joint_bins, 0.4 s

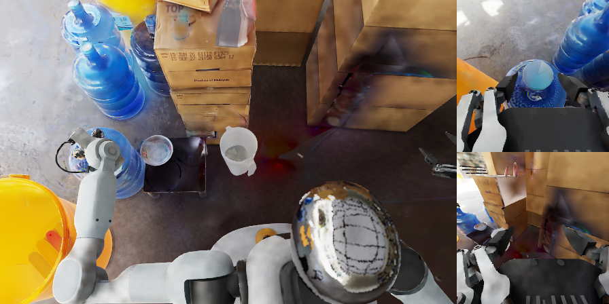R joints -119 54 122 121 64 -36 -57, 299 -443 735, 89 38 -27, 40 -92 3, 92. L joints 44 -17 -15 -91 -111 23 -61, 524 669 468, 48 53 -70, 74 -67 0, 77. Camera 33 169 1514, 35 -4 -94, -10 -99 0

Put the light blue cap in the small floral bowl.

128 128 128 128 128 128 128 255 128 129 128 127 127 128 127 129
